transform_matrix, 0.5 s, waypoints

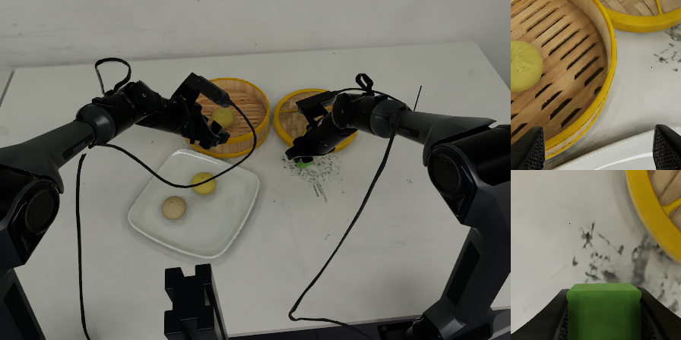R 400 -155 63, 33 25 -91, 44 -89 -9, 31. L 430 37 131, 38 -54 -75, -78 -63 6, 60. Camera -114 4 721, 59 -6 -81, -10 -99 0
right matrix: 0.838 0.437 0.327 0.400 0.368 -0.895 0.253 -0.155 0.404 -0.092 -0.910 0.063; gripper: 0.031
left matrix: 0.497 -0.778 0.384 0.430 -0.560 -0.625 -0.543 0.037 0.663 0.055 -0.747 0.131; gripper: 0.060

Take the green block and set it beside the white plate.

right matrix: 0.949 0.222 0.224 0.349 0.028 -0.768 0.640 -0.047 0.314 -0.601 -0.735 0.119; gripper: 0.000
left matrix: 0.175 -0.976 0.130 0.307 -0.607 -0.211 -0.766 0.058 0.775 0.055 -0.629 0.176
